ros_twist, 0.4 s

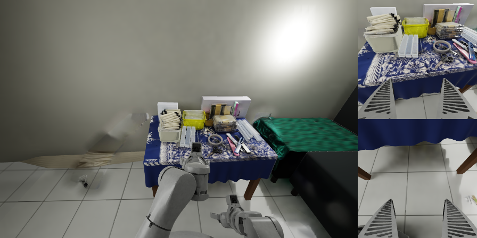R 416 -217 -218, 49 2 -87, 0 -100 -3, 119. L 535 -59 74, 76 -10 -64, -13 -99 0, 119. Base. Camera 41 26 633, 85 -1 -53, -2 -100 0

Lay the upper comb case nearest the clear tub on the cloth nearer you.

right_twist: {linear: {x: 0.000, y: 0.000, z: 0.000}, angular: {x: 0.00, y: 0.00, z: 0.00}}
right_gripper: {position: 0.119}
left_twist: {linear: {x: 0.000, y: 0.000, z: 0.000}, angular: {x: 0.00, y: 0.00, z: 0.00}}
left_gripper: {position: 0.119}
cmd_vel: {linear: {x: 0.046, y: 0.013}, angular: {z: 0.000}}
